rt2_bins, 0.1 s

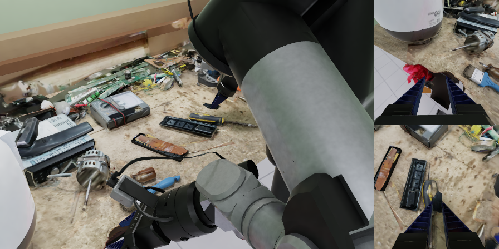R 358 -161 55, 44 27 -85, 53 -85 0, 24. L 172 348 59, 71 39 -59, 47 -88 -1, 55. Camera -225 549 637, 57 -58 -59, -71 -70 0

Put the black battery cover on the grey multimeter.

0 139 131 128 128 128 125 255 128 128 128 128 128 128 116
